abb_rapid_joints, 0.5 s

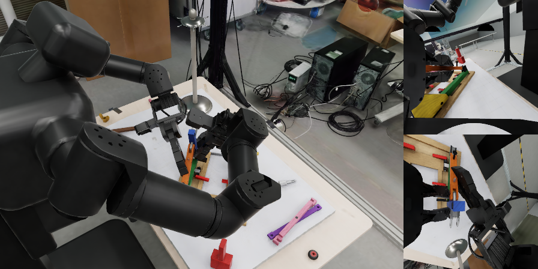R joints -53 -26 73 -80 4 -6 68, 404 70 92, -19 51 -84, 68 69 26, 31. L joints -48 45 -67 -88 -85 -58 24, 318 16 92, -20 -88 -44, 38 34 -86, 14. Camera -52 -630 977, 40 59 -70, 83 -56 0
T_ROB_R: MoveAbsJ [-53.5,-26.5,72.9,-80.2,3.6,-5.5,68.0], vmax, fine, tool0;
T_ROB_R: g_MoveTo 31.1;
T_ROB_L: MoveAbsJ [-48.0,45.4,-66.9,-88.3,-85.4,-57.8,23.8], vmax, fine, tool0;
T_ROB_L: g_MoveTo 14.1;

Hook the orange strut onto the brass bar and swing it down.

T_ROB_R: MoveAbsJ [-62.4,-33.4,68.8,-91.1,-0.1,-0.2,79.6], vmax, fine, tool0;
T_ROB_R: g_MoveTo 68.0;
T_ROB_L: MoveAbsJ [-48.0,45.4,-66.9,-88.3,-85.3,-57.8,23.7], vmax, fine, tool0;
T_ROB_L: g_MoveTo 0.0;
